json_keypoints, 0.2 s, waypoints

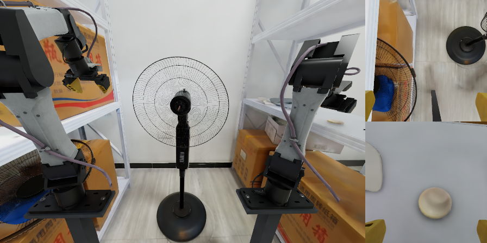R 269 -715 1006, 30 -83 -47, -95 -32 -4, 82. L 275 361 1066, 47 1 -88, 1 -100 0, 94. Camera -308 -4 1127, 95 -3 -32, -3 -100 2
{"right": {"points": [233.0, -615.2, 1061.7, 317.3, -698.6, 1007.9, 221.1, -731.1, 1003.4]}, "left": {"points": [218.9, 359.8, 1171.8, 275.6, 303.7, 1065.5, 274.7, 417.6, 1066.0]}}

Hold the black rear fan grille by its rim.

{"right": {"points": [229.4, -581.8, 1070.3, 320.6, -657.2, 1015.8, 226.9, -695.1, 1006.0]}, "left": {"points": [218.9, 359.8, 1171.9, 275.6, 303.6, 1065.7, 274.7, 417.6, 1066.1]}}
